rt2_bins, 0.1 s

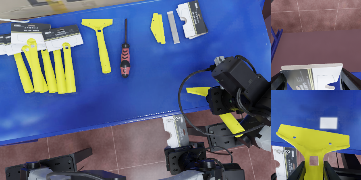R 115 -218 106, 17 18 -97, 2 -98 -18, 22. L -8 -114 4, 36 2 -93, 3 100 3, 67. Camera 75 7 799, 15 -3 -99, -20 -98 0

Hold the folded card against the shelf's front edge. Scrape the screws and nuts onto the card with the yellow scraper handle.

0 142 117 126 127 118 128 255 128 128 133 128 129 128 186
